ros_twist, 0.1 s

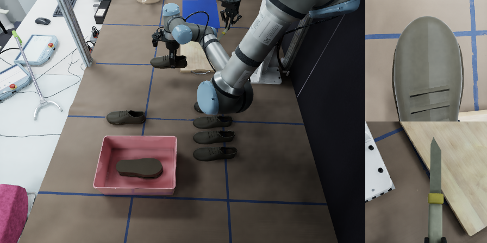R 153 -252 100, 12 23 -97, 88 -47 0, 17. L 471 95 109, 0 0 -100, -5 -100 0, 63. Camera 382 1123 1031, 2 -57 -82, -100 -3 -1

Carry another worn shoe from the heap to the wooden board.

right_twist: {linear: {x: 0.000, y: 0.000, z: 0.000}, angular: {x: 0.00, y: 0.00, z: 0.00}}
right_gripper: {position: 0.000}
left_twist: {linear: {x: -0.318, y: -0.259, z: -0.137}, angular: {x: 0.02, y: 0.00, z: 0.13}}
left_gripper: {position: 0.023}
